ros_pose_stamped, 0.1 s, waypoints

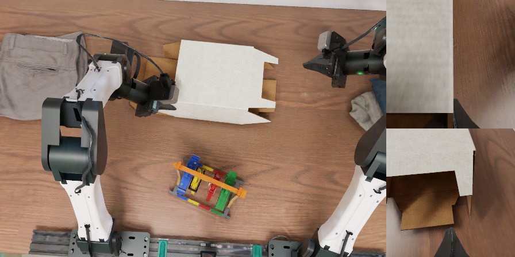R 469 -229 158, 18 80 -57, 98 -21 2, 0. L 367 119 74, -7 -75 -66, -100 7 3, 3. Camera 48 39 921, 29 2 -96, 6 -100 0
right_pose: {position: {x: 0.4694, y: -0.2294, z: 0.1576}, orientation: {x: -0.685, y: -0.562, z: -0.366, w: 0.285}}
right_gripper: {position: 0.0000}
left_pose: {position: {x: 0.3672, y: 0.1189, z: 0.0745}, orientation: {x: 0.625, y: -0.662, z: 0.273, w: 0.311}}
left_gripper: {position: 0.0030}

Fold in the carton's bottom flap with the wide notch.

right_pose: {position: {x: 0.4849, y: -0.2205, z: 0.1416}, orientation: {x: -0.691, y: -0.558, z: -0.352, w: 0.295}}
left_pose: {position: {x: 0.3707, y: 0.1271, z: 0.0725}, orientation: {x: 0.623, y: -0.671, z: 0.276, w: 0.292}}
left_gripper: {position: 0.0000}
